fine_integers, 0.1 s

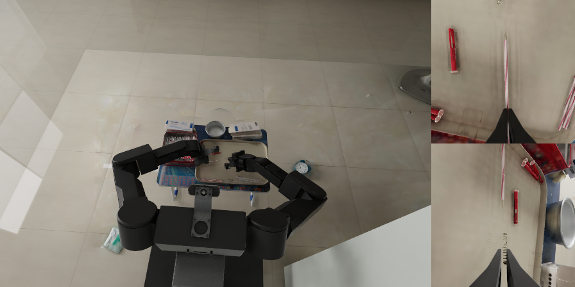R 468 -92 46, 46 62 -63, 70 19 69, 5. L 437 35 53, 9 -33 -94, -97 -25 0, 1. Camera -180 -43 1248, 52 2 -85, 7 -100 1
46761,-9175,4598,14560,23632,13106,487,43671,3518,5257,22945,-17802,4011,112

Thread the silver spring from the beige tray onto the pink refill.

46347,-7640,5392,14177,23710,13446,0,43651,3535,5248,22943,-17804,4010,0
